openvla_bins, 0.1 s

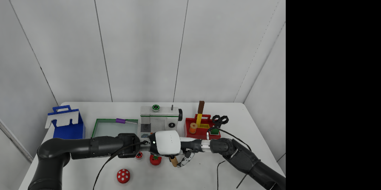R 144 304 793, -62 75 -23, -68 -36 64, 25, tips -59 130 173, -54 178 166, -41 122 106, -59 127 97, -85 124 93. L 120 251 743, 24 52 82, 97 -17 -18, 7, tips -6 138 181, -6 165 177, 5 124 115, 24 130 113, 45 130 116. Camera 828, -1 -74 -67

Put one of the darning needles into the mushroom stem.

128 128 128 128 128 128 0 128 128 128 128 128 128 128 128 128 128 128 128 128 128 128 129 129 130 128 128 128 0 128 128 128 128 128 128 128 128 128 128 128 128 128 128 128
